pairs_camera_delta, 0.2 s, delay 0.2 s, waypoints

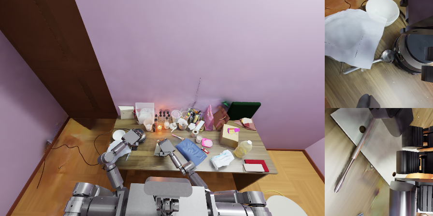R -6 369 1253, -22 50 84, 2 86 -51, 0, tips -62 -87 114, -59 -92 116, -32 -96 100, -6 -90 64. L -232 292 1138, -18 76 62, 9 -62 78, 78, tips -59 70 138, -74 156 130, -54 184 130, -11 105 32. Camera 1208, -1 -68 -74

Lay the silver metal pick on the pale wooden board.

R: position x=+0 y=+2 z=+2 rotation rx=-0.6 ry=+0.2 rz=-0.4 thumb thumb_x=+0 thumb_y=+0 thumb_z=+0 index index_x=+0 index_y=+0 index_z=+0 middle middle_x=+0 middle_y=+0 middle_z=+0 | L: position x=+0 y=+0 z=+0 rotation rx=-0.3 ry=+0.7 rz=+0.5 grip=+2 thumb thumb_x=+0 thumb_y=+1 thumb_z=-1 index index_x=+0 index_y=-1 index_z=+0 middle middle_x=+0 middle_y=-1 middle_z=+0 ring ring_x=+0 ring_y=+0 ring_z=+0
